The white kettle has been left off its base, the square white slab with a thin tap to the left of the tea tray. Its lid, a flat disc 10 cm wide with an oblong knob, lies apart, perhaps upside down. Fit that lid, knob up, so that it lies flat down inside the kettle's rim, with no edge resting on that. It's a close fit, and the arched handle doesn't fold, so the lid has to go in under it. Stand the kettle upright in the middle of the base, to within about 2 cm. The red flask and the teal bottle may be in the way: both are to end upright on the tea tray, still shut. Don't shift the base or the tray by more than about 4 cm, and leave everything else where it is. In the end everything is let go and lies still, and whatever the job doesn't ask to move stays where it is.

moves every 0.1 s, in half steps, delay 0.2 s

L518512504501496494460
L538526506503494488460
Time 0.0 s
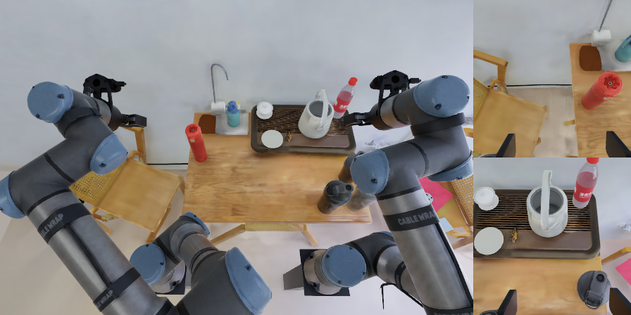C560 R593655368501588547600500498088 L415654370502587549600499497088

L583554516505486474460
L622580524508478461490
L654602530511472451460
L675616534511468446461
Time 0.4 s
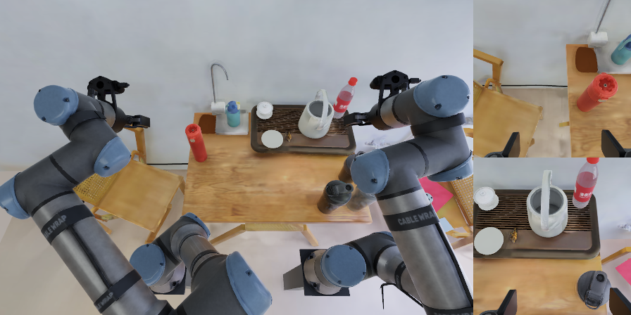C560 R593655368501588547600500498088 L420657371505587550600494500073

L687622535513468442475
L692626533514466439479
L695626534512466437482
L697626532512466437492
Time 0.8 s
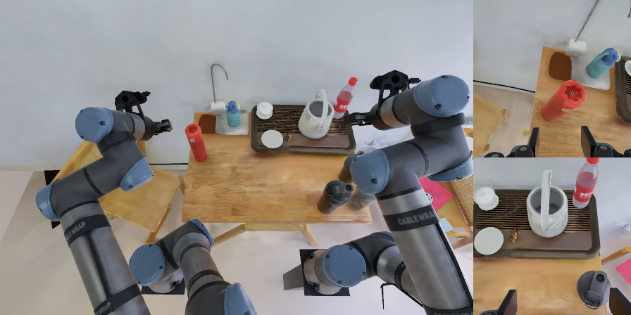C560 R593655368501588547600500498088 L439670375516582555596473512040

L697628532512466437500
L698628531512468437500
L697628530512466437500
L698628527512466437500
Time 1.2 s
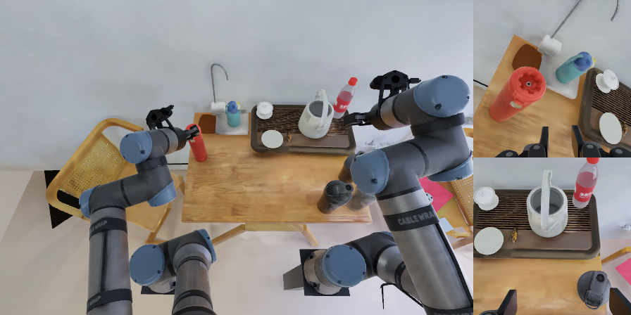C560 R593655368501588547600500498088 L462685380528573563583449522026

L698628527512466437500
L700630527513466435500
L703632528514466433500
L709636528513464432500
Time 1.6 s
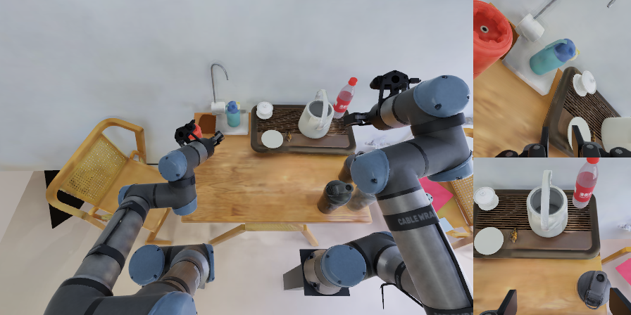C560 R593655368501588547600500498088 L484700385535562571565430529026

L712640529515464431500
L713642527515462431500
L683624521514468439500
L648604512511474451500
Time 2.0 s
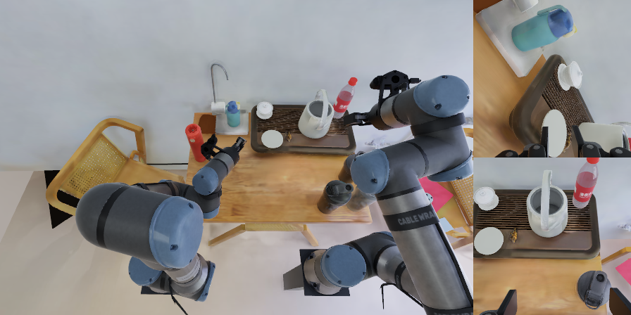C560 R593655368501588547600500498088 L507714390538548579541415533026

L598572505507484467500
L560546502504490479500
L531526501501494489500
L516512501501498494500
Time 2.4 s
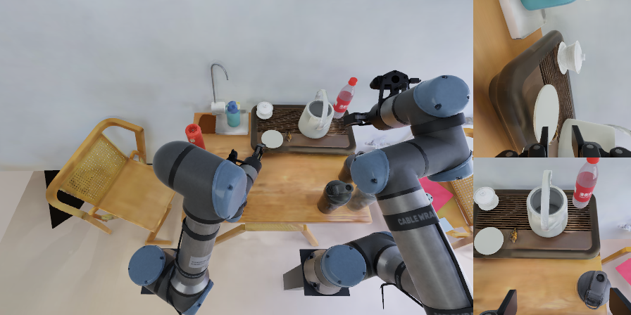C560 R593655368501588547600500498088 L526727392538536585518407532026

L507506499
L504504499
hold
hold
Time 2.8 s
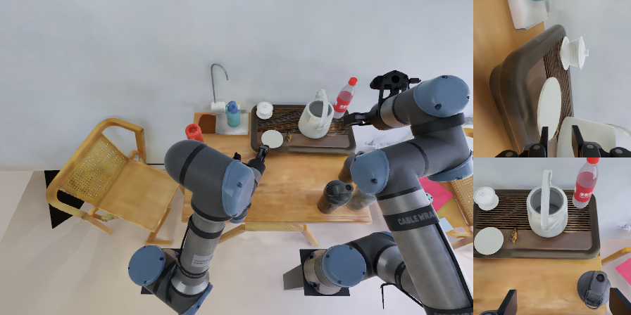C560 R593655368501588547600500498088 L528729392538534586514406531026

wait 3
L507516515
L513534530
L521550544
L528558552
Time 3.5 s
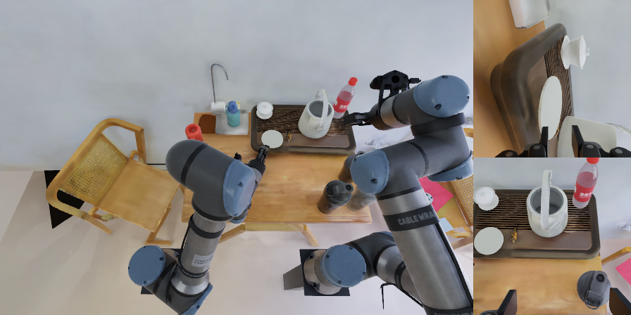C560 R593655368501588547600500498088 L529730393538534586514406531026

L526548550
L524536547
L520524543
L518516539
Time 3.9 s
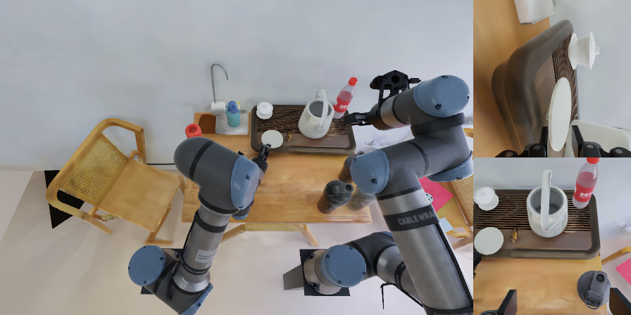C560 R593655368501588547600500498088 L532736398538534586514406531026

L513510530500500500474
L509506521500500500474
L504504512500500500474
L502502506
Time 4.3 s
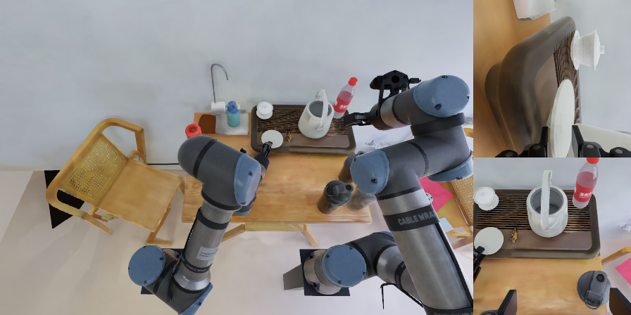C560 R593655368501588547600500498088 L534738403538534586514406531026

L501502504500500500481
L501502502500500500492
L500502500500500500493
L499502498498500501493
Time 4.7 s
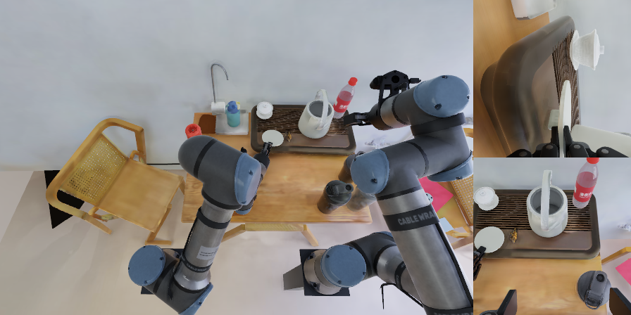C560 R593655368501588547600500498088 L534738404538534586514406531007

hold
hold
hold
hold
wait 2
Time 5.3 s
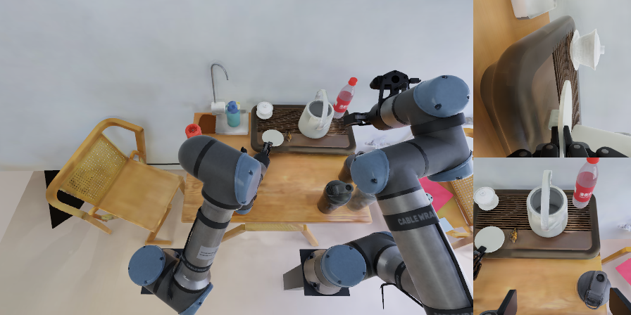C560 R593655368501588547600500498088 L535738404538534586514406531007

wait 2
L499490498
L499480498
L499460496
L497442492
L497436492
L495438491
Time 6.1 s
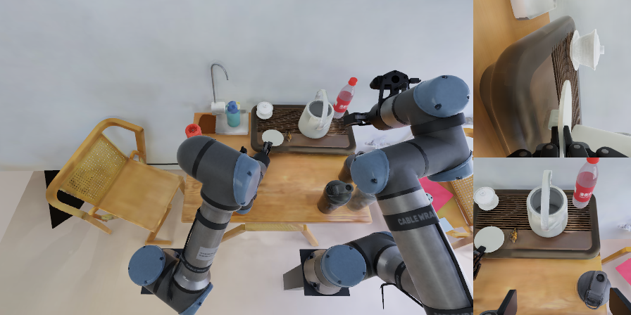C560 R593655368501588547600500498088 L534737404538535586514406532007

L497454492
L498468494
L499480496
L499488496
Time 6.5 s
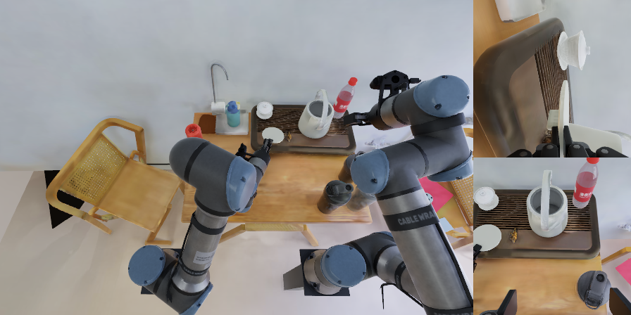C560 R593655368501588547600500498088 L534730403538535586514406532007

L500492497
L499496498
hold
hold
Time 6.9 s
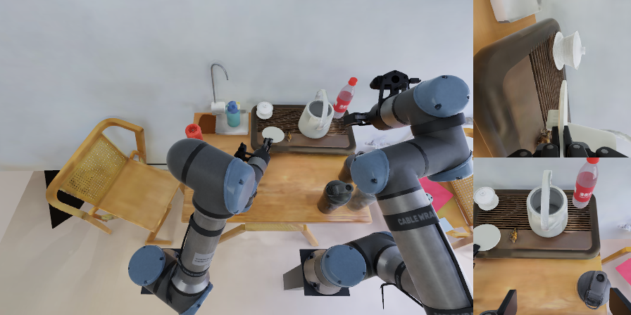C560 R593655368501588547600500498088 L534728403538535586514406532007

hold
hold
hold
hold
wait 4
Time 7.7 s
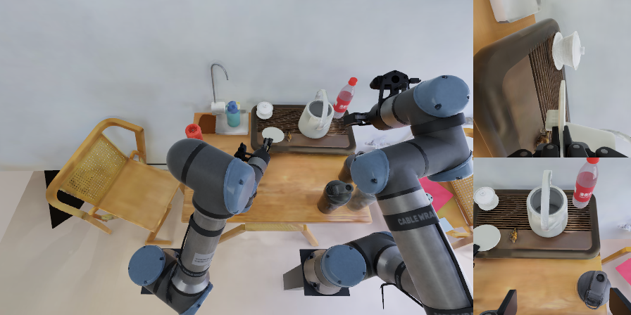C560 R593655368501588547600500498088 L534728403538534586514406531007

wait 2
L501490492505506514494
L503482485509512528494
L503462468523526563494
L505444451532540594494
L505442438540550618494
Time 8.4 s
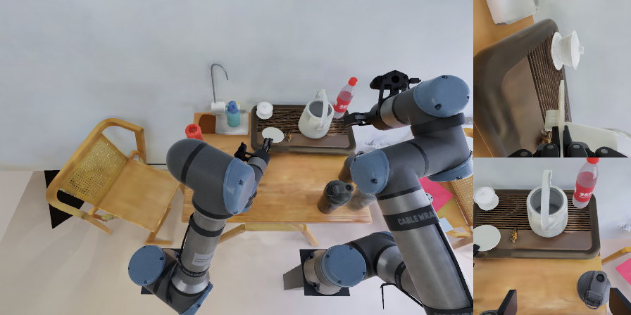C560 R593655368501588547600500498088 L534728402538535586519406530006

L505444431547560633494
L505458425549566642494
L504472424551570645494
L506482422551572645494
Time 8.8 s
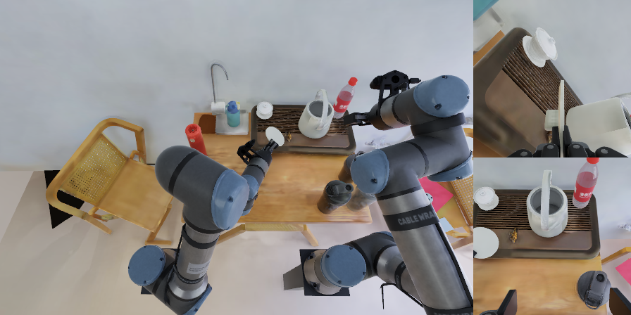C560 R593655368501588547600500498088 L535722396538539584562422508006

L506490422551574645494
L506494422551576645494
L506498422551578645494
L504502421550582643494
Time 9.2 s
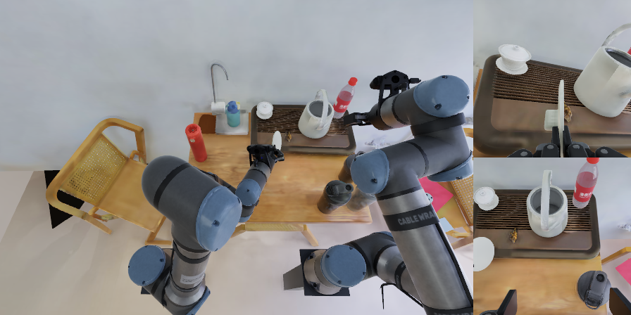C560 R593655368501588547600500498088 L535719387537544582592473472006

L504506421550584643494
L504524421549586642494
L503540422549588642494
L504576424548590640494
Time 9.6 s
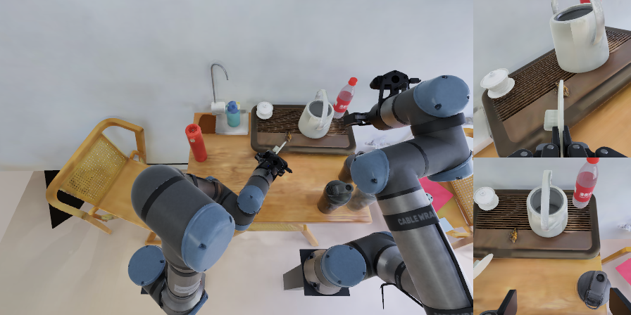C560 R593655368501588547600500498088 L536719378536549579575535444006

L504606424546590639494
L504626434539578616494
L503636445532564594494
L502622463520542563494
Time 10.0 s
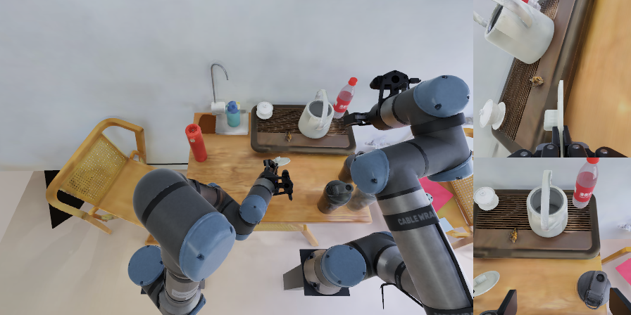C560 R593655368501588547600500498088 L537727369534555576518576438006

L500606477514526537494
L497576487507514519516
L499550493503506510516
L495540491501504504516
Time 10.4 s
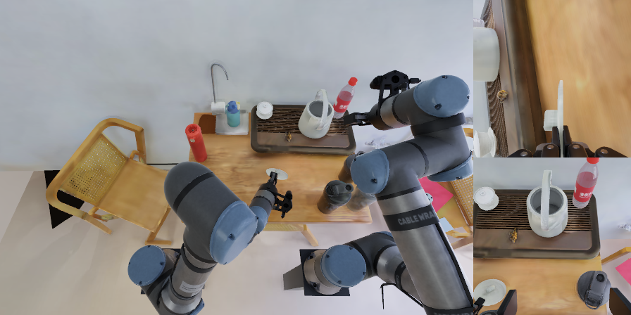C560 R593655368501588547600500498088 L537742364533557575481582446006

L495538486501502502516
L492540483500500500513
L491544479
L488536471
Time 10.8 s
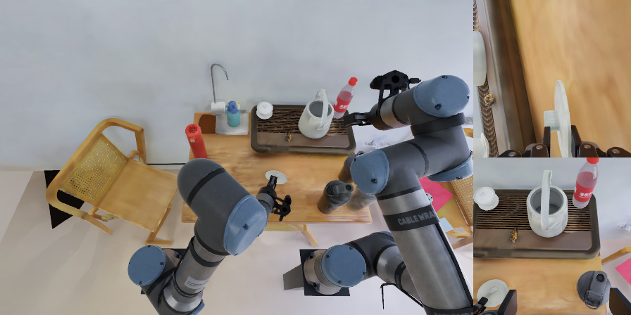C560 R593655368501588547600500498088 L537748363533557575477582447022

L484528467
L483512458
L478498452
L474476444
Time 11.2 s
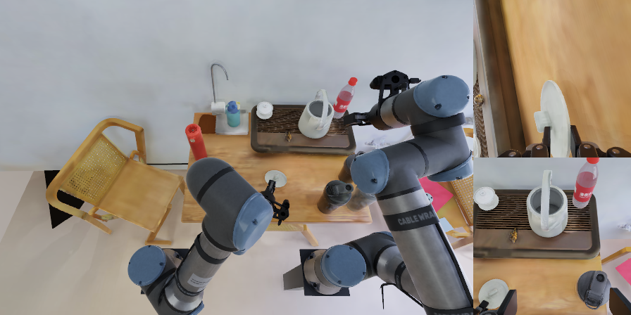C560 R593655368501588547600500498088 L536752360533557575477582447022

L474458440
L474448444
L478448452
L483460465
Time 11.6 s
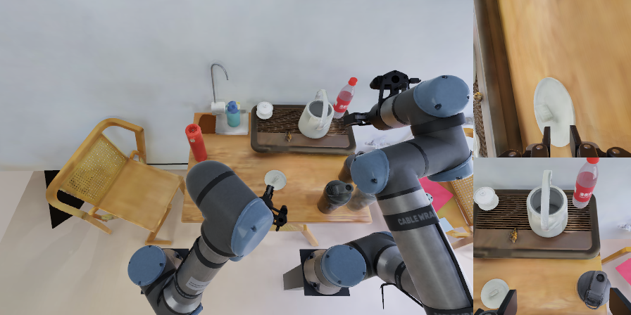C560 R593655368501588547600500498088 L533750354533557575477582447022

L490474477
L495484486
L497492492
L498496497
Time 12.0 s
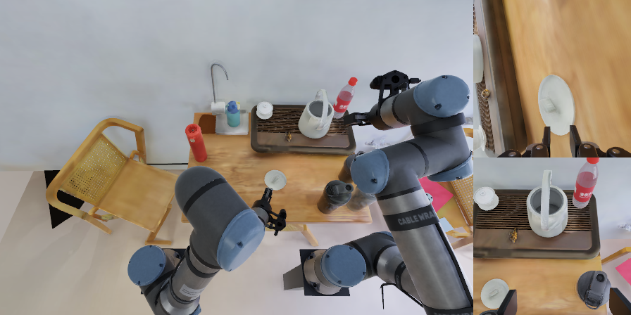C560 R593655368501588547600500498088 L531745349533557575477582447022

L499498498
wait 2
L500498503495498494508
L499498506487494487508
L499498516474484470508
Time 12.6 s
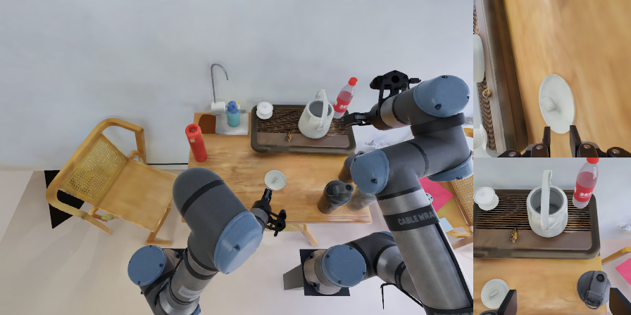C560 R593655368501588547600500498088 L531745348533557575477582447022

L498498524459476453508
L499498531448468439500
L500496536441464430500
L499494538437462425500
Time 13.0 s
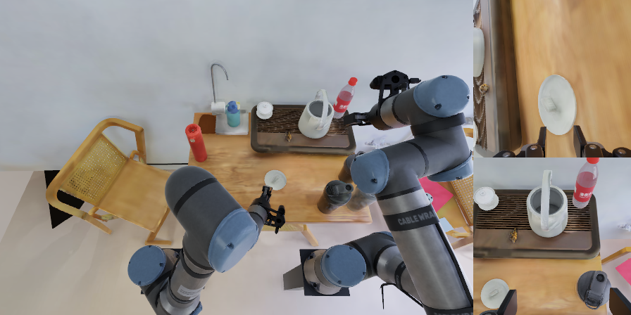C560 R593655368501588547600500498088 L530744350535561571489578439030

L499494538434460425500
L501494540433460423500
L501492540432460421500
L501492540433460423500
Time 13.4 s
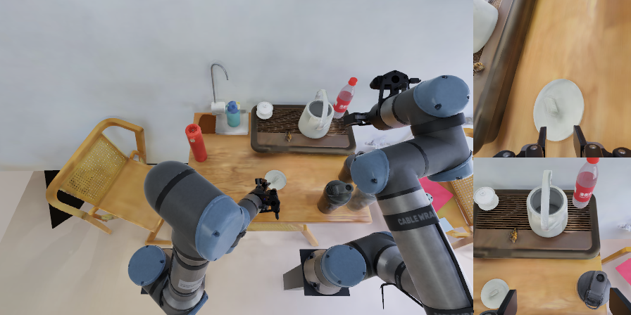C560 R593655368501588547600500498088 L530744354544566561521559422030

L499492538434460422500
L498492534444466434500
L498494527454472447500
L499496518470482465500
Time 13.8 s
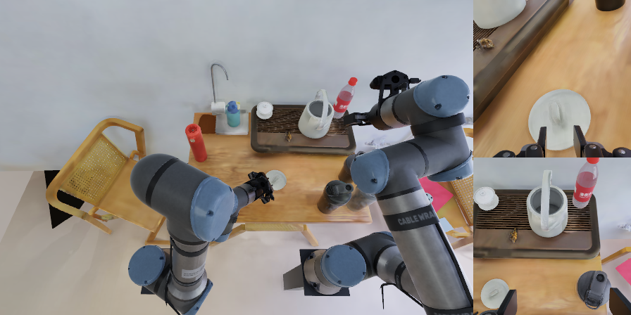C560 R593655368501588547600500498088 L531743359556565551549524416030

L499498511481490479500
L501500507490494487500
L500502503495498494500
hold
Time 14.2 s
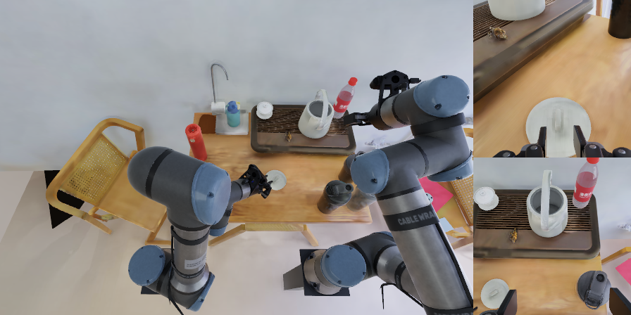C560 R593655368501588547600500498088 L530742361562562547558503419030

hold
hold
hold
hold
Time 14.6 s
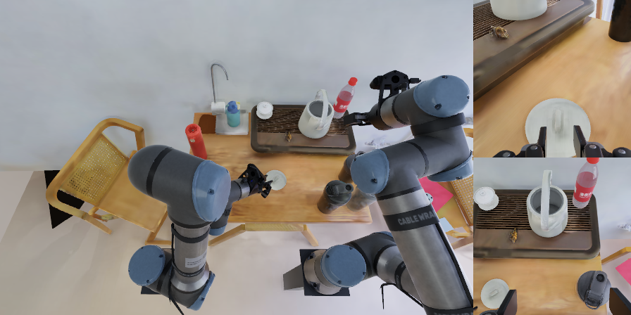C560 R593655368501588547600500498088 L530743362564561547559500419030

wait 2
L506508505
L513516510500502500500
L529538521500506500500
L543558530500510500500
L548564533500510500500
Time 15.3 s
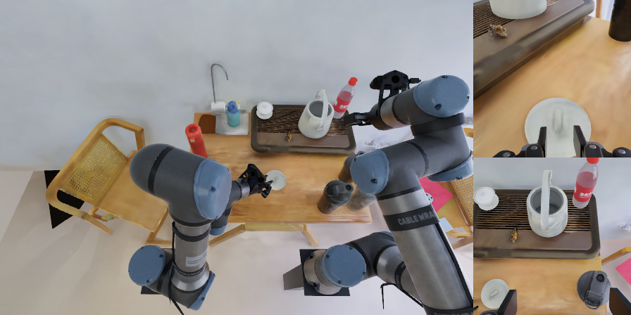C560 R593655368501588547600500498088 L531744362564561546559500419030

L550564532500508500500
L545554529
L538544523
L526530518
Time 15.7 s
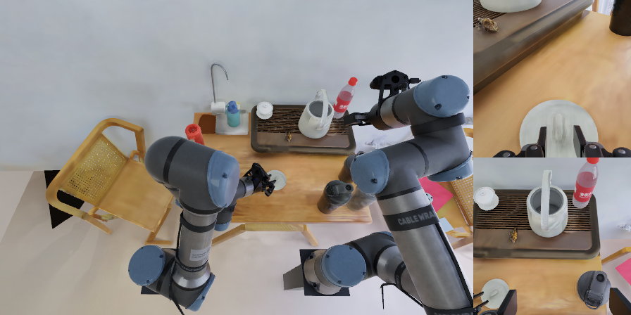C560 R593655368501588547600500498088 L535750365565562544556500417030

L517518512
L509510505500500500470
L505504504500500500470
L503502500500500500470
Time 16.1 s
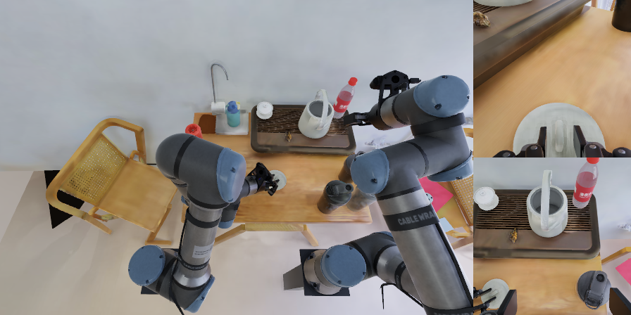C560 R593655368501588547600500498088 L540755368566562543555500417030

hold
L501500502500500500478
L500500500500500500492
L500500500500500500492
